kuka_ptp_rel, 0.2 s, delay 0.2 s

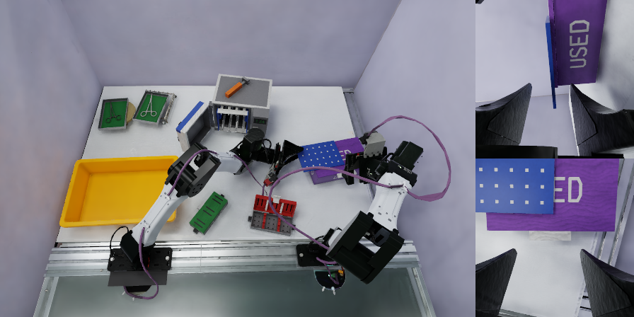R joints -41 65 47 -40 -35 -41, 247 -412 131, 69 15 -71, 20 -98 -1, 82. L joints -47 146 94 43 56 100, 345 -240 79, -22 -97 -9, 4 8 -100, 52. Camera -168 7 956, 49 -2 -87, -3 -100 1

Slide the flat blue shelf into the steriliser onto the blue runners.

L: PTP_REL {A1 -0.15, A2 -0.02, A3 0.04, A4 -0.14, A5 0.35, A6 0.19}
L: GRIP(52.8)
